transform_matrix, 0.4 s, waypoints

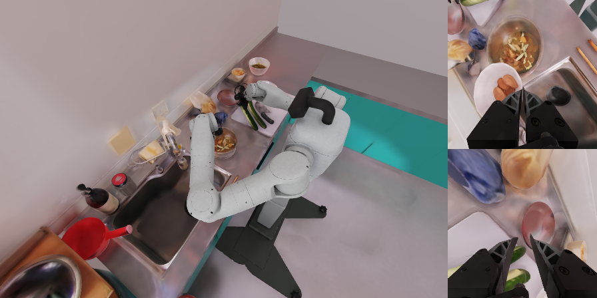R 509 -371 88, 59 -21 -78, 56 -58 58, 30. L 421 90 180, 19 -26 -95, -78 54 -31, 3. Camera 24 552 993, 31 -48 -82, -84 -54 -1
right matrix: 0.581 0.564 0.587 0.509 0.783 -0.584 -0.213 -0.371 0.223 0.584 -0.781 0.088; gripper: 0.030
left matrix: -0.595 -0.781 0.190 0.421 -0.798 0.544 -0.259 0.090 0.099 -0.306 -0.947 0.180; gripper: 0.003

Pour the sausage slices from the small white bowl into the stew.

right matrix: 0.579 0.564 0.588 0.509 0.783 -0.584 -0.211 -0.371 0.225 0.583 -0.781 0.088; gripper: 0.031
left matrix: -0.654 -0.718 0.240 0.429 -0.756 0.626 -0.189 0.085 -0.015 -0.305 -0.952 0.176; gripper: 0.000
